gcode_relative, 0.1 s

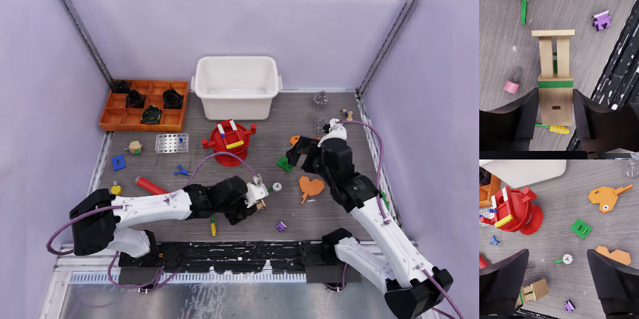R 263 -197 231, 86 21 -47, 2 -93 -36, 86. L 132 -8 91, 25 -60 -76, -93 -37 -1, 46. Camera -171 7 968, 49 -1 -87, -1 -100 0

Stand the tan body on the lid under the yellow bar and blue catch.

T1 G91 G1 X0.0 Y0.0 Z0.0 A0.0 B0.0 C0.0 S86.2
T2 G91 G1 X0.4 Y0.1 Z-0.5 A0.0 B0.0 C0.0 S30.0
